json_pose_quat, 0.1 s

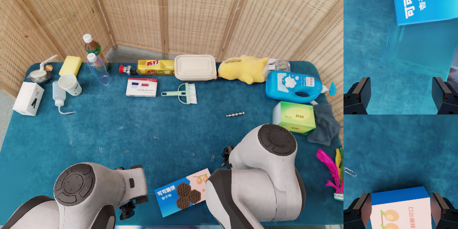R 339 -194 139, -9 1 -100, -94 -34 8, 58. L 253 119 147, -2 -10 -99, -95 -32 5, 59. Camera 249 -12 834, 38 3 -92, 8 -100 0
{"right": {"position": [0.339, -0.194, 0.139], "rotation": [0.020, 0.816, -0.576, -0.039], "gripper": 0.058}, "left": {"position": [0.253, 0.119, 0.147], "rotation": [0.047, 0.813, -0.581, 0.022], "gripper": 0.059}}

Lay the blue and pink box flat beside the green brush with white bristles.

{"right": {"position": [0.342, -0.182, 0.091], "rotation": [0.022, 0.838, -0.542, -0.060], "gripper": 0.052}, "left": {"position": [0.232, 0.079, 0.093], "rotation": [0.064, 0.838, -0.542, 0.008], "gripper": 0.052}}
